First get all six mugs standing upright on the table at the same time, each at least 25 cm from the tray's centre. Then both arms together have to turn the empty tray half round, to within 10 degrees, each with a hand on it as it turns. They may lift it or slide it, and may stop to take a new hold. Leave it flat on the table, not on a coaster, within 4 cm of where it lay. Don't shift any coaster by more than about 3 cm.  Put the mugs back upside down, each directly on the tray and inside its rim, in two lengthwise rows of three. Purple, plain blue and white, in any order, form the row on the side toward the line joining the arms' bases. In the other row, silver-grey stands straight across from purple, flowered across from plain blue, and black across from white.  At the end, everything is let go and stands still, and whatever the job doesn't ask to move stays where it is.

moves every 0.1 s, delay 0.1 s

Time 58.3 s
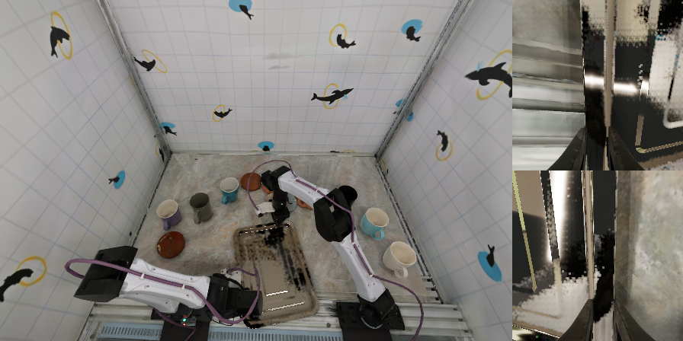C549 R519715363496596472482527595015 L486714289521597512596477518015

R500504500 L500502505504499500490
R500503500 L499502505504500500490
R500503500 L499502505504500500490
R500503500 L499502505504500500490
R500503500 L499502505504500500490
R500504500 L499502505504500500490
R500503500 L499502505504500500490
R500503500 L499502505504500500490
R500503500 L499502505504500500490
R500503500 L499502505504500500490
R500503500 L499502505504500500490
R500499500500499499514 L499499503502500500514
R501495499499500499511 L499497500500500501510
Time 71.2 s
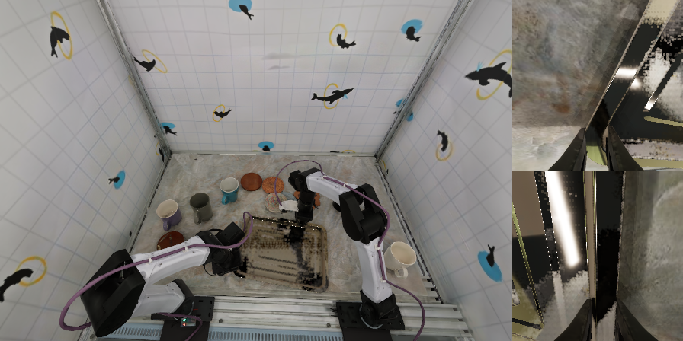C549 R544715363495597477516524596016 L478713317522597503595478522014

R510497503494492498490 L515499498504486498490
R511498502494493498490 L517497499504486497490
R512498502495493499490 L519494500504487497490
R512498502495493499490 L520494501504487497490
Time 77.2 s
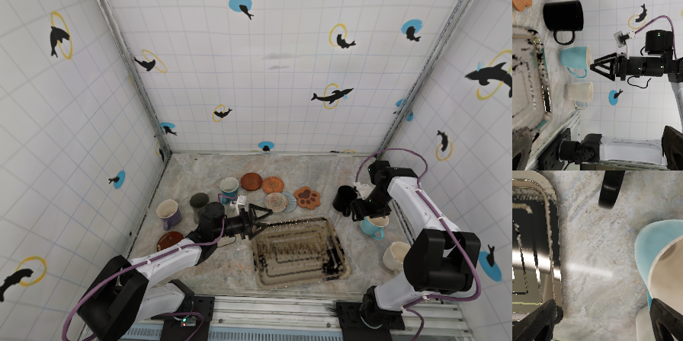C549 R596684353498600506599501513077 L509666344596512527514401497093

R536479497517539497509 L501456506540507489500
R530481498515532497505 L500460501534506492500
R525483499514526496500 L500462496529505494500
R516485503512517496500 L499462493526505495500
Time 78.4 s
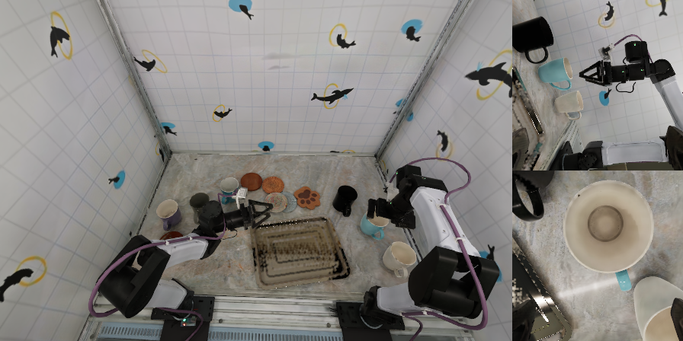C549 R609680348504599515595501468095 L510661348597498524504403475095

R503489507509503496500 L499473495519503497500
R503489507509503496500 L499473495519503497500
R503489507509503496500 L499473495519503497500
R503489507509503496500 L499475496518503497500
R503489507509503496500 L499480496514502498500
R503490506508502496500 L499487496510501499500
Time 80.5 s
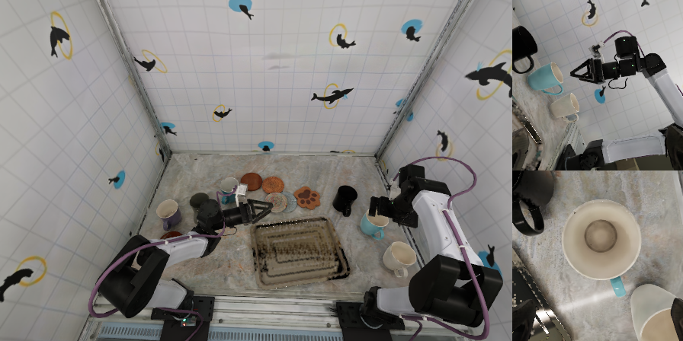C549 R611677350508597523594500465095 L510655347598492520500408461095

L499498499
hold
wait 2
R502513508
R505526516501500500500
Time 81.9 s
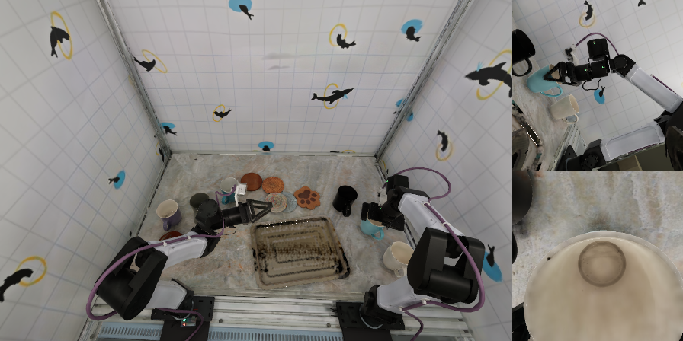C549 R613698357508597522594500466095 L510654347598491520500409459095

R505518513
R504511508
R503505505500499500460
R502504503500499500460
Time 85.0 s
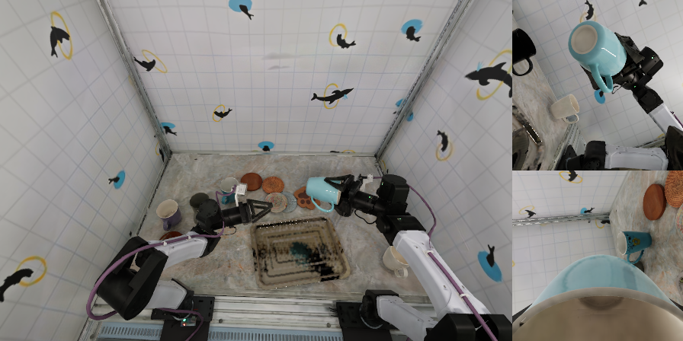C549 R553647362421522558515597483081 L510654347598491520500409459095

R453455486507470520490
R461460487507474515490
R476464488509481510490
R487464489512487507490
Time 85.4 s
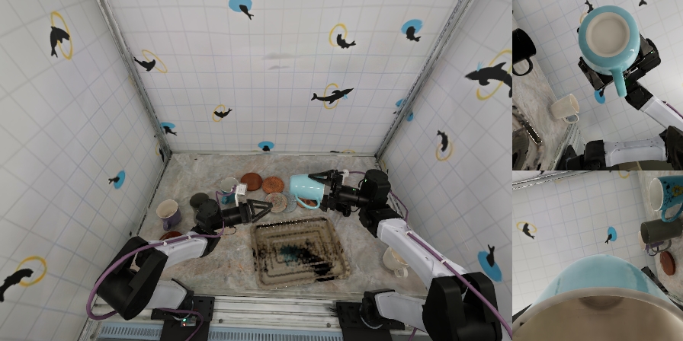C549 R537645362406508534499597477081 L510654347598491520500409459095

R494462490514492505490
R496464491514494504490
R497494492499495501490
R497522491484495499490
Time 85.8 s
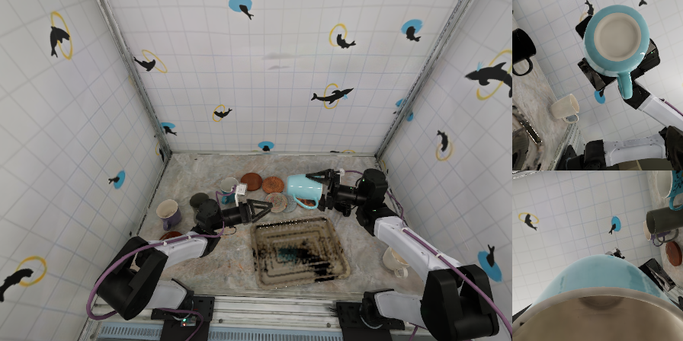C549 R537643361405505532498598478081 L510654347598491520500409459095

R497521491484495499490
R497515491488495500490
R497502491496495501490
R497493492501495502490
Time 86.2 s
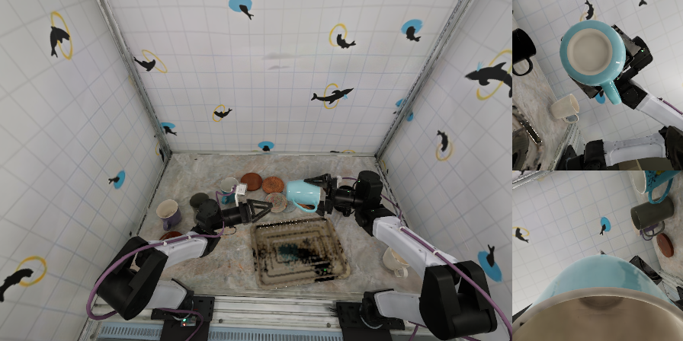C549 R537651361406512531499593463081 L510654347598491520500409459095

R496490492503495502490
R496490492503495502490
R496490492503495502490
R497490492503495502490
R497490493504495502490
R497490493504495502490
R497490493504495502490
R497490493504495502490
R497490493504495502490
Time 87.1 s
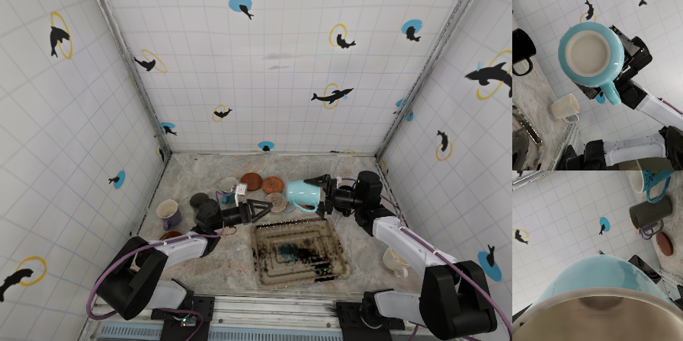C549 R537651361406512531499592462081 L510654347598491520500409459095

R497490493504496502490
R497491495504497501490
R498492497504498501490
R499492498504498501490
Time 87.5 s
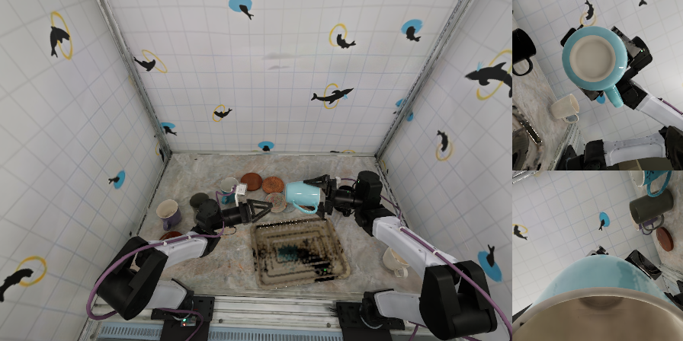C549 R536651360405511528499592461081 L510654347598491520500409459095

R499492498503499501490
R499492499503499501490
R500492499504499501490
R500493499504499501490
R499493499504500500490
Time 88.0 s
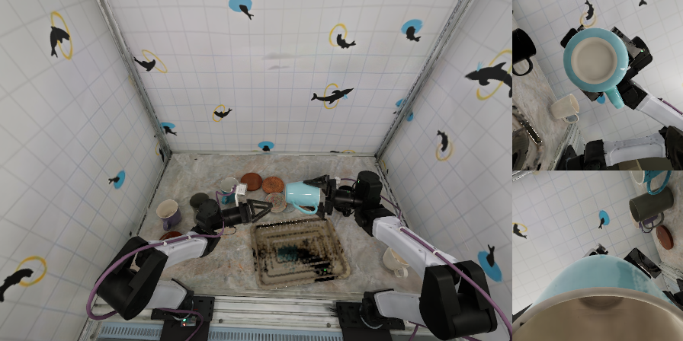C549 R536651359404511527500592461081 L510654347598491520500409459095

R500493500504500500490
R500493500504500500490
R500493500503500500490
R500493500503500500490
R500493500503500500490
R500493500503500500490
R500493500503500500490 L511500507499496500500
R500493500503500500490 L521500514498493500500
R500493500503500500490 L531500516498493500500
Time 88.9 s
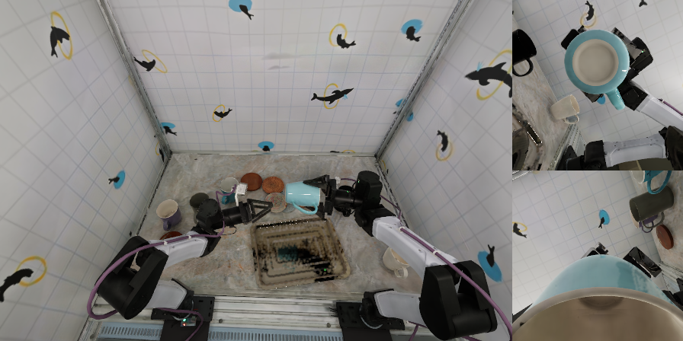C549 R536651359404511527500592461081 L511654348597491521501408460095

R500493500503500500490 L536502514497495501500
R500493500503500500490 L536504514497496502500
R500494500503500500490 L536504514497496503500
R500495499 L534500516498497503500
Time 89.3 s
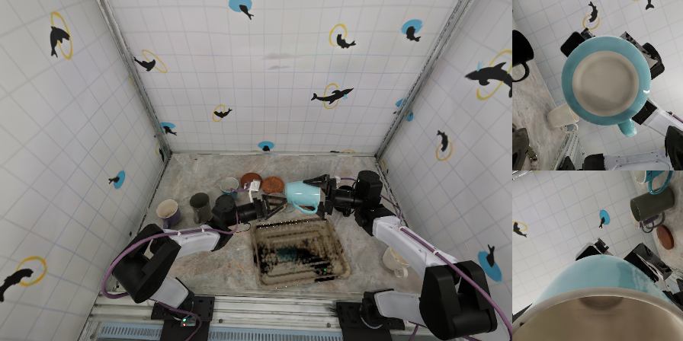C549 R536650359404511527500593462081 L523654351597493522502407462095

R500497499 L532497518499497502500
R500497499 L525494522500497501500
R500497499 L519494522501497501500
R500497499 L512497514
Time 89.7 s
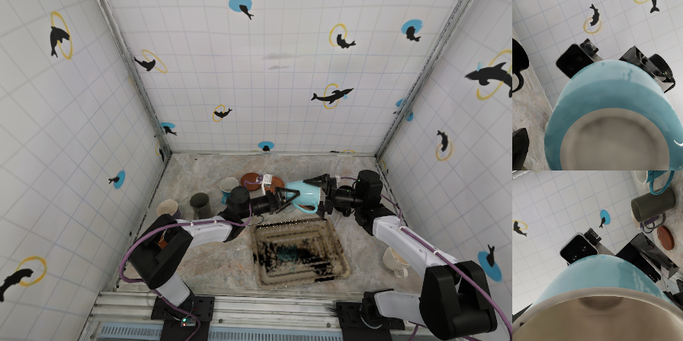C549 R536650359404510527500593463081 L532651357597493523502407463095

R500497499 L507501507
R500497499 L503504502500498502460
R500498499 L503505501500498501460
R499496498 L502510502498498503460
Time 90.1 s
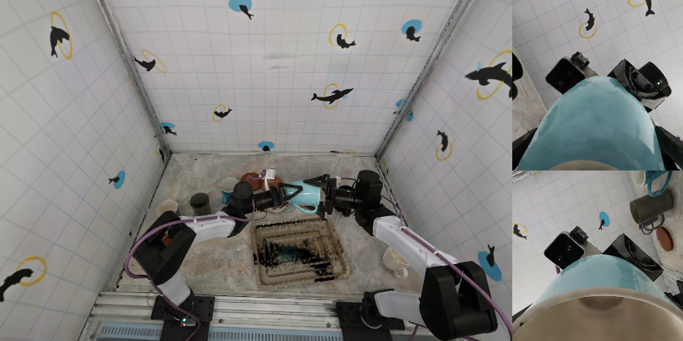C549 R536650360405511528500593462081 L534649359597491522501408461078

R499496498 L502511502497498503460
R499496498 L502511502497498503460
R499496498 L502506499500500502490
R499496498 L502501496502502500490
R499496498 L502501496
R499496498 L503502496
R499496498 L503502496
R499496498 L503502496
R499496498 L502502496
R499496498 L503502496
R499497499 L503502497
R499497499 L503502497
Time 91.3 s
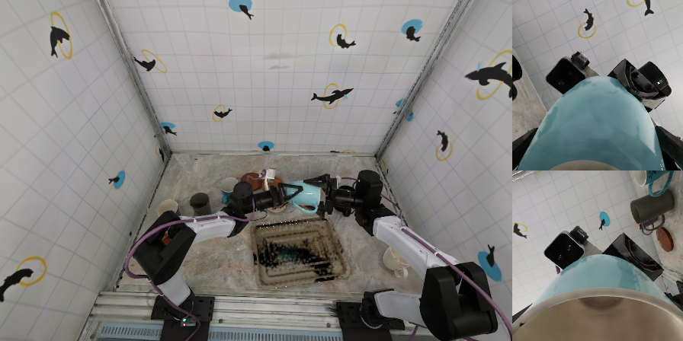C549 R536650359405511528500593463081 L534648359597491522501409460078

R499497499 L502503497
R499497499 L503503497
R499497499 L503503497
R499497499 L503502496
R499497499 L503503497
R499497499 L503503497
R499498499 L502503497
R499498499 L503503497
R499498499 L503503496
R500498499 L503504496
R499498499 L502504497
R500499499 L502504497
R500499499 L502504497
L503504496
L503504496
L502504497
R500499499500499501516 L502504497
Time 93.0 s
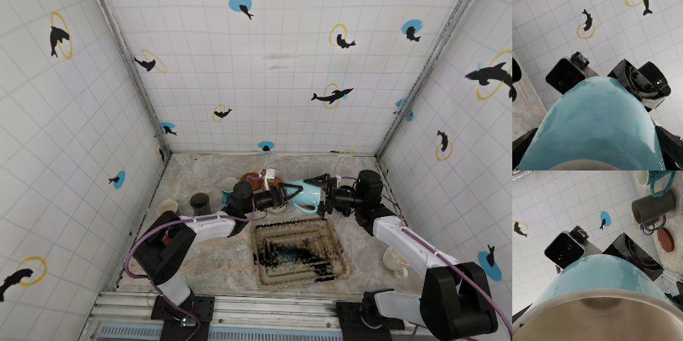C549 R536649359405511528500593464081 L534648359597491522501409459078

R500499499500499501516 L502504497
R500500499500499501514 L502505497
R501507503496502499500 L502503497
R502509505495503499500 L502505498
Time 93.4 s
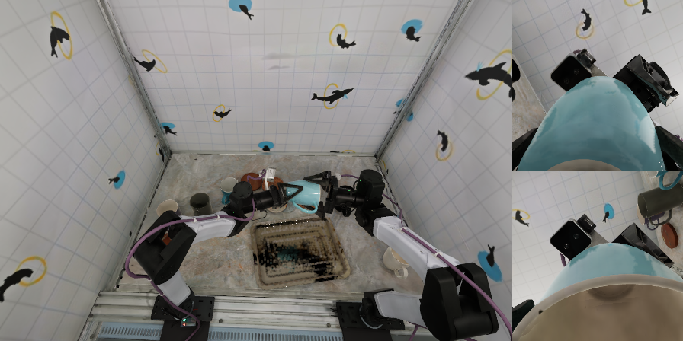C549 R535647358403507524499595469096 L534647358597490521500409458078

R502510506494504498500 L502506498
R510515501493502496500 L491515499496500505490
R518519497492500495500 L479523501494499508490
R534521500492503493500 L477529493493498515490
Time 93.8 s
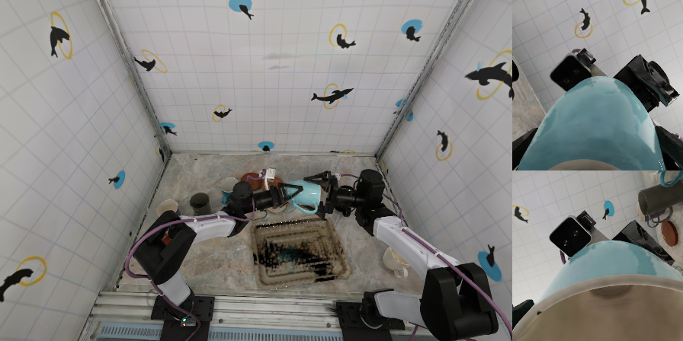C549 R535647356402508521501595469096 L534648358598490520500409458078

R548521507493508492500 L475532487492496521490
R555526514495515487500 L484533477493497526490
R555533515495520483500 L491539472492498530490
R552548512492521474500 L497543471493499533490
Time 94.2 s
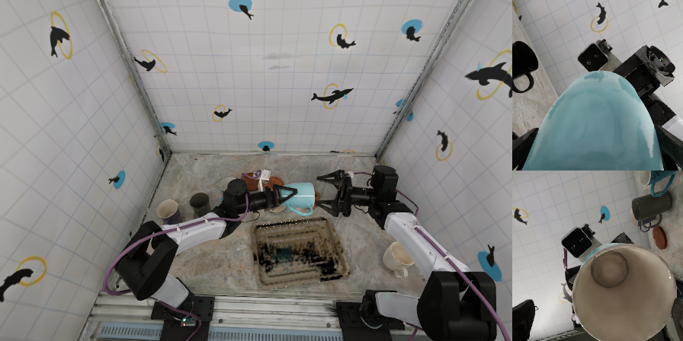C549 R548644358404511527504597475096 L528651355597506523514409462078

R551567509485522468500 L501529469498501531490
R551576510481520460500 L502508471505503530490
R551582508477517455500 L502493475510505528490
R550586505473512452500 L501489475513508529490
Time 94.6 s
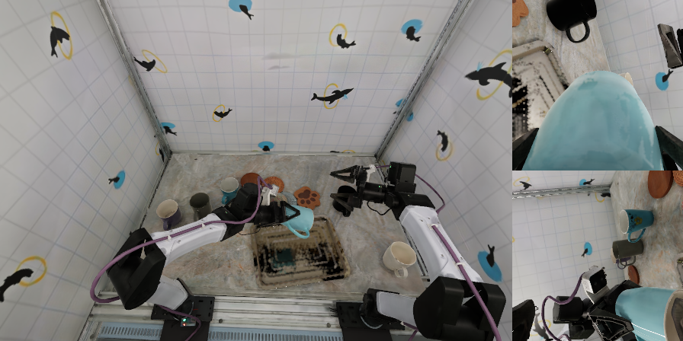C549 R560646364416529546523596483096 L529667346589542517546417469078

R552588499471509450500 L500493473513511531490
R553586493470505449500 L500499472512514533490
R553583488470502448500 L500507472511516536490
R552580484469499448500 L499514473510518538490
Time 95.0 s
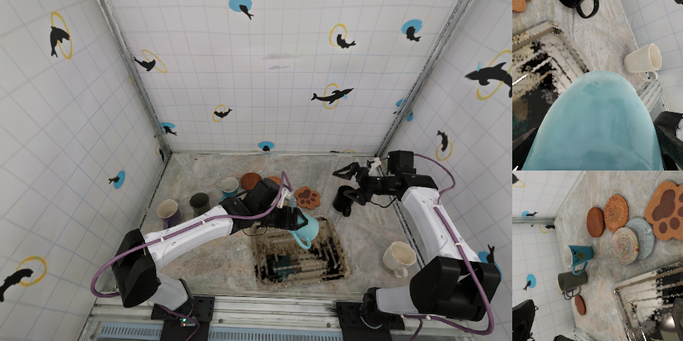C549 R572655373439561551557578475096 L532663338576564513562436454078

R552577481468496448500 L496515473510520539490
R552574479467494449500 L496513475511522537490
R553571478467492450500 L495512476512524536490
R550566475467491453500 L502515479512524532490
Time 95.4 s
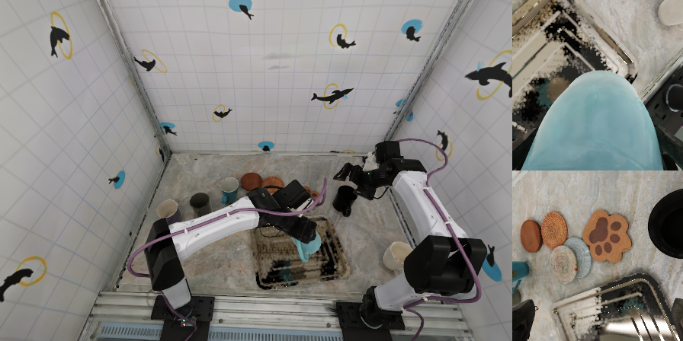C549 R581666379471586542586543472096 L537668329548588506567468433078

R548561472467491456500 L508518481513524528490
R543555469468492462500 L507535484510521523490
R539550468469493467500 L504549486508518520490
R534543465472496475500 L493555491505511516490
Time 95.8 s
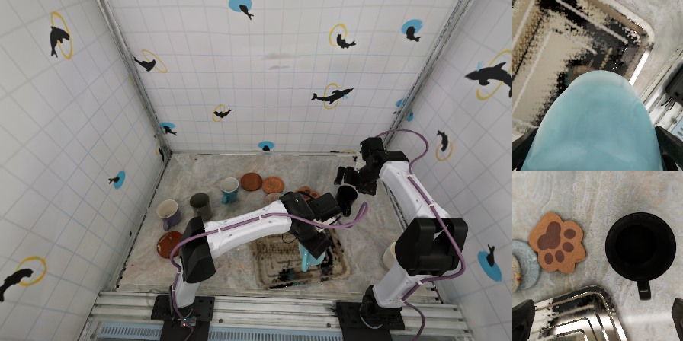C549 R586673382491593534595518476096 L543676323531595505556486418078

R530538463474499480500 L487556495504506512490
R524526475482500486500 L487546498503503508490
R518516488490500490500 L494533500504502503490
R517517488489500490500 L501520502504502500490
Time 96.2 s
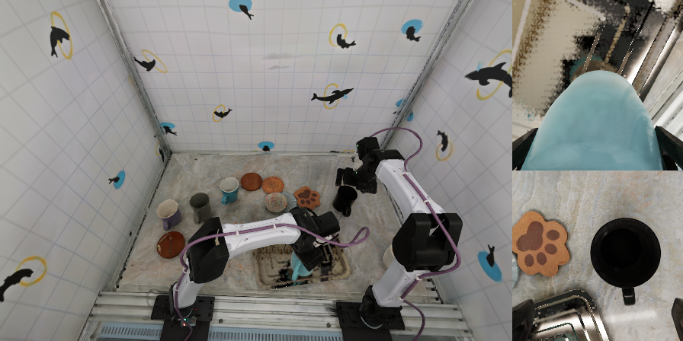C549 R588674383498594533597510479096 L539693321517598503552494415078

R518521484487501490500 L502517501504502499490
R519527477484501490500 L500515501503501500490
R519530474482502490500 L498517500503501501490
R519531473482502490500 L496518499503501503490
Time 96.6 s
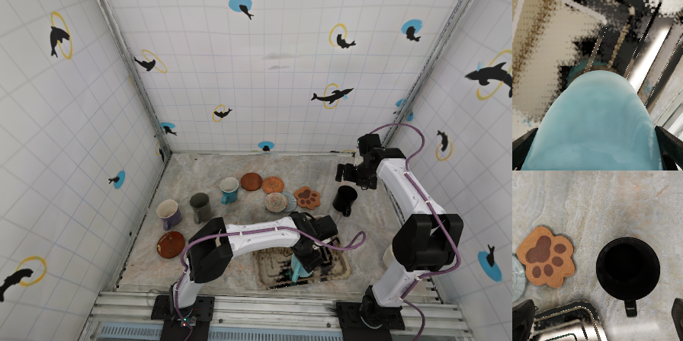C549 R588671387498592539597511480096 L540698322519598504551494414078

R519531472481502490500 L494519498502501503490
R519531472481502490500 L494515498502501504490
R519531471481502490500 L494510498502501503490
R519531471481502490500 L494508502504501504490
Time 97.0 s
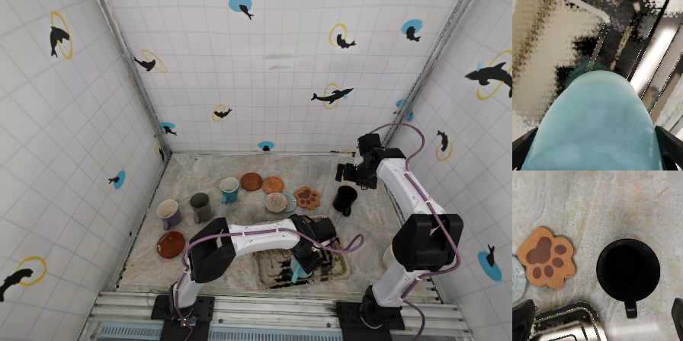C549 R588671387498592539597511480096 L540701322519598505551494414078

R519532471481502490500 L494508506506500505490
R519532471481502490500 L494508505506500505490
R519532471481502490500 L494508505505500504490
R519532471481502490500 L494507503504500504490
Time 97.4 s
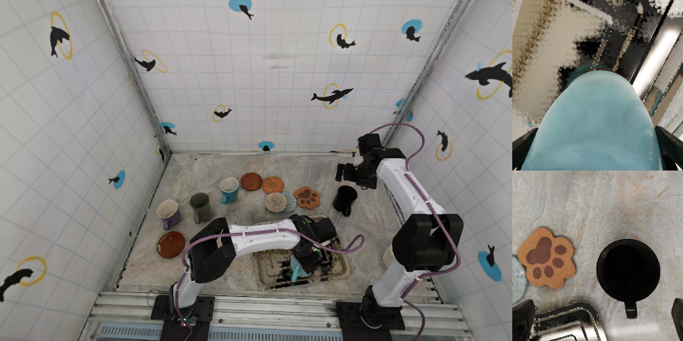C549 R588671387498592539597511480096 L540701322519598506551496414078

R519532471481502490500 L494507502504501504490
R518531471481502491500 L494507502504501504490
R516530471481502491500 L494507502503501504490
R513525473483502493500 L494507501503501504490
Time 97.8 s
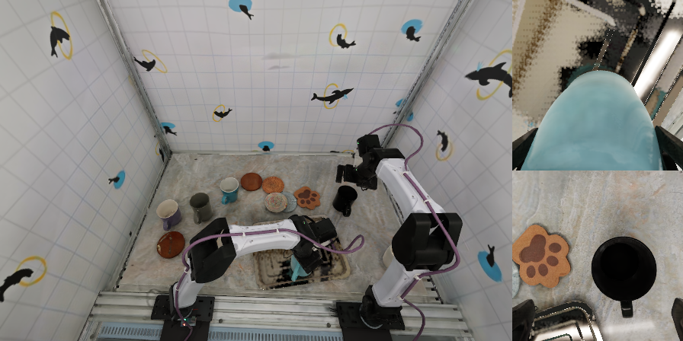C549 R589673386500593536598508480096 L540701323519598507551497414078

R511519476486502494500 L494507501503501504490
R511517477487502495500 L494507501503500504490
R510517477487501495500 L494507501503500504490
R510517477487501495500 L494507501503500504490
R509517477487501495500 L494507501503500504490
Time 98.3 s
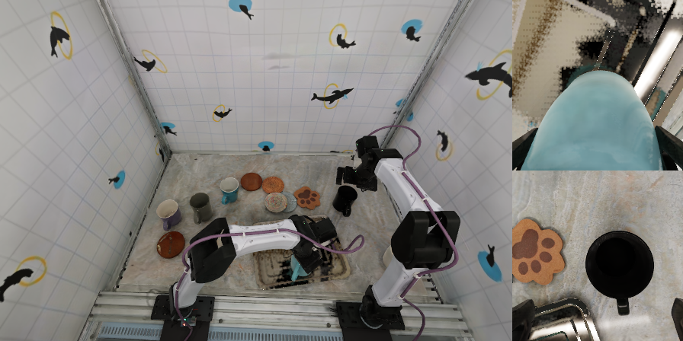C549 R589675385501594534598506480096 L540701323519598508551497414078

R509517477487502495500 L494507500503500504490
R510517477487502495500 L494507500502500504490
R510517477487502495500 L494507500501500503490
R510517477487502495500 L494506500500500503490
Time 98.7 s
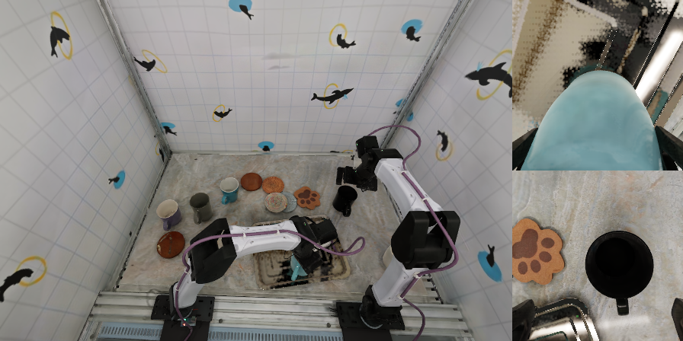C549 R590675385501594534598506480096 L540701323518598510551499414078

R510516477487502495500 L494506500500500503490
R510516478487502495500 L494506500500500503490
R510516478488502495500 L494506500
R500500500500500500500 L500500500500500500490
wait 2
R502503494497501499500
R502504491496501499500
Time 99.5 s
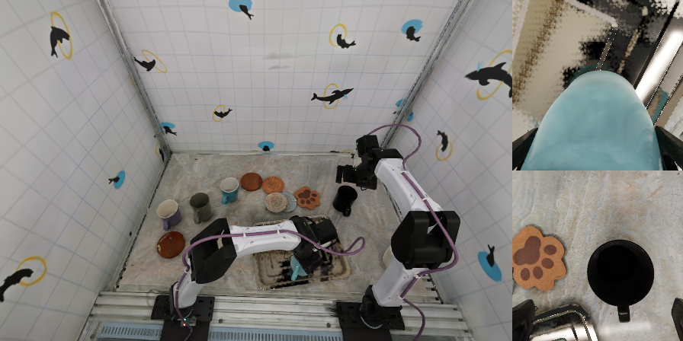C549 R590674387501593537598507480096 L540701323518598510551499414078

R503504491495501499500
R503504491495501499500
R504517484491507501500 L500500500500500500514
R506530478487513503500 L500500500500500500511
R508538477485516503500 L500500500500500500510
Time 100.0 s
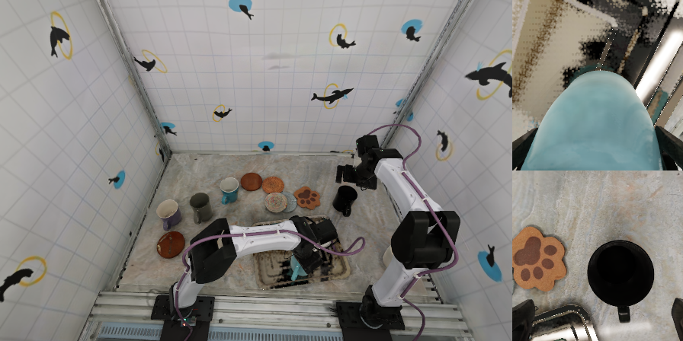C549 R590675387501593537598507479096 L540701323518598510551499414083

R509541478484517503500
R507539486487515501500 L495487496498499501500
R506540490489514499500 L490474493497499502500
R508540495491512498500 L495449496497495494500
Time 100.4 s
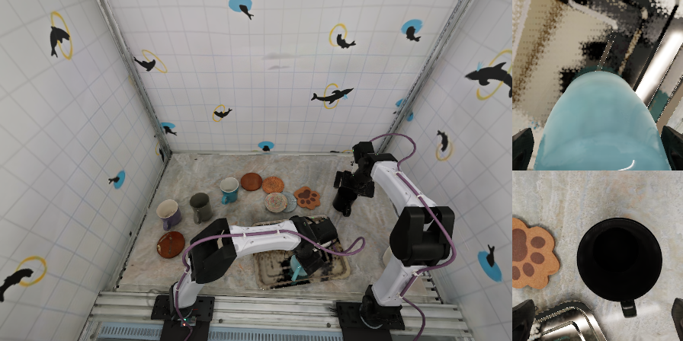C549 R590683384501596528594508468096 L540701323518598510551499414088

R509540499493510498500 L502425499497491485500
R513540502494508497500 L497419504494484474500
R515540503494506497500 L491420507492479467500
R515540506494504497500 L482435511489477464500
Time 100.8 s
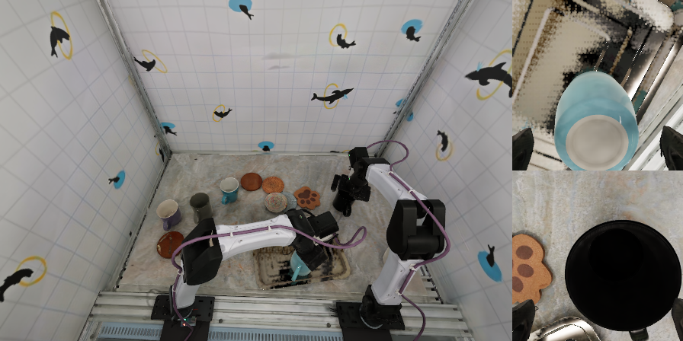C549 R590691386503596527592508463096 L540687324528595510557492418088

R515547506493503498500 L484450513488477462500
R513550506491502499500 L491459512487479460500
R511542504492502500500 L495457513488481457500
R508521501495501500500 L497451514490483454500
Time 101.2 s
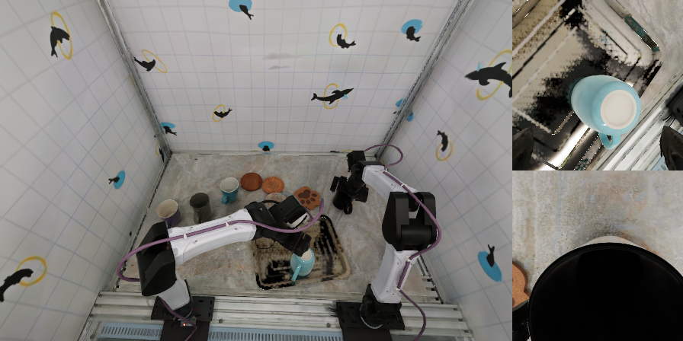C549 R594703391505597525592506460096 L530677329554583511570463439088

R507509498496501499500 L496446515492485451500
R506506495496501499460 L494443516494488450500
R505506494495501499460 L492442516495491450500
R504506494495501499460 L491441515498494451500
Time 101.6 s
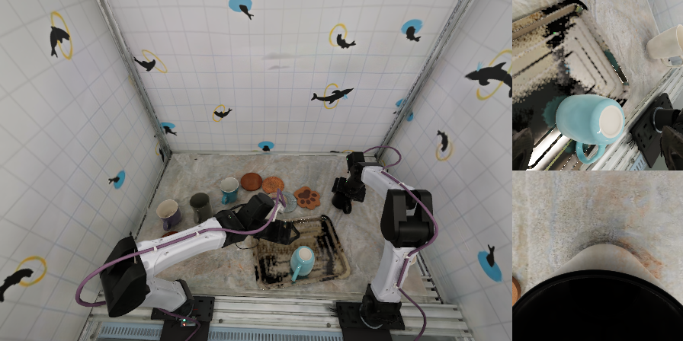C549 R594704392505596526592506460081 L524673334576563517563436456088

R504506493495501499460 L489440513501497453500
R504493486492502498460 L488440510504501455500
R504480479489502498490 L486439509507503458500
R497454487495504501490 L485441507509505462508
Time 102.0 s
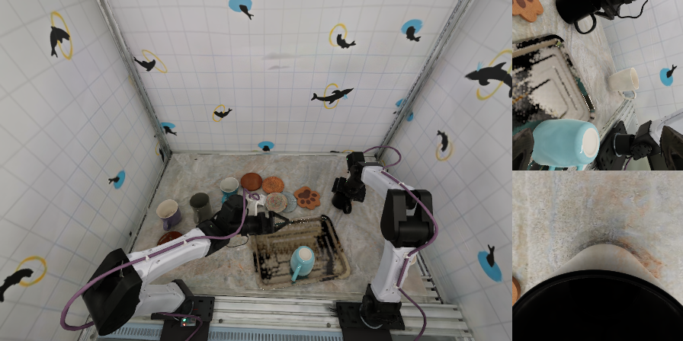C549 R594703392505597525592506460081 L518668341591535524541415468088

R491432497502506504490 L483443504511506465508
R480422494511510512490 L484451503511507470500
R470418485517513521490 L485461502510508475500
R461426472520513529490 L487469501509507481500
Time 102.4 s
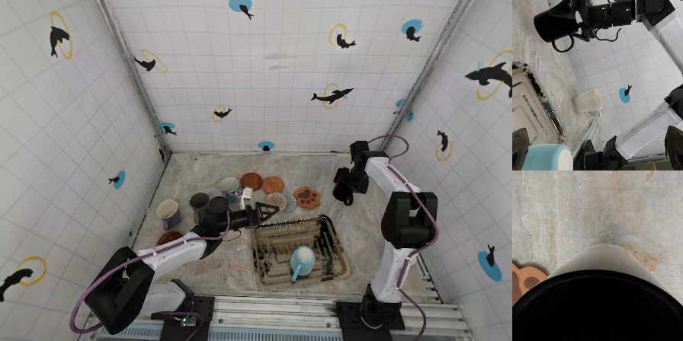C549 R592688394501595530589513457081 L513660347596508526517407467095

R457437468520512534490 L488473500509506485500
R455451472519509538490 L492475496509506490500
R453456478520507540490 L495479493508505493500
R451454482520503543490 L497482491506505495500
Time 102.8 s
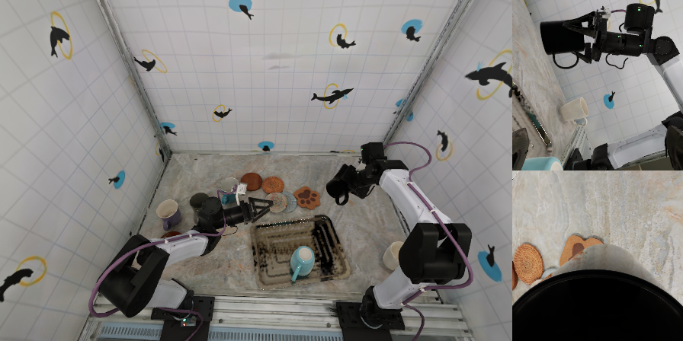C549 R581673384479585548576545453081 L510657350597496525506407464095

R450446482521500544490 L497485492505504496500
R448438483521495545490 L497487493504504497500
R447435482520492546490 L497488493504503497500
R446434478518486545490 L497489494504503497500
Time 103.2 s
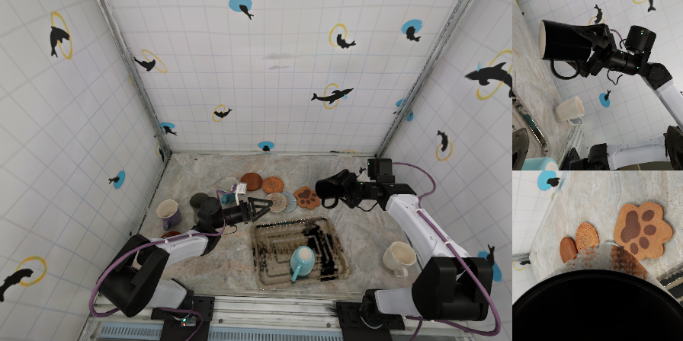C549 R568666376452564560551576460081 L510656349597494523504407463095

R445434474516482544490 L497489494504503497500
R446434470513477541490 L497490494504503497500
R446435466512473539490 L497491494504502498500
R450438466510471533490 L497491495503502498500
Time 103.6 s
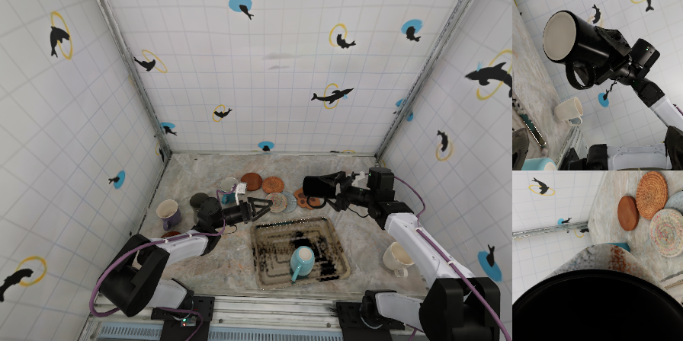C549 R553656370425534557521594472081 L510656349597494523503407462095

R454443464509471528490 L497491495503502498500
R462450469508474521490 L497491495503502498500
R468462474505477516490 L497491495503502498500
R481475484503484510490 L497491495503502498500
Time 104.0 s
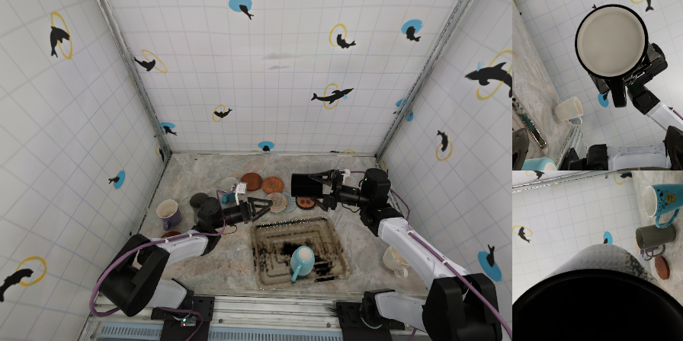C549 R539644362408510538502598481081 L510655349597493523503407462095

R490484490502491506490 L497491495503502498500
R497507493491496502490 L497491495503502498500
R499528494481498499490 L498492495503502498500
R499529495481498499490 L498493496503501499500
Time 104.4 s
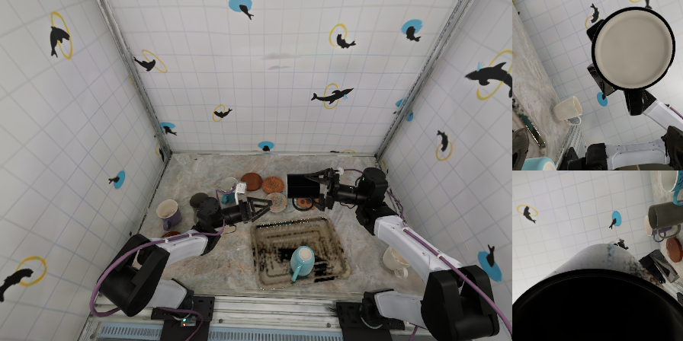C549 R536643360404505529499598479081 L510655349597493522502408462095

R499523496484499499490 L499494496
R499510497491499500490 L499495497
R499502496495499501490 L499495497
R499500497496499501490 L499495497
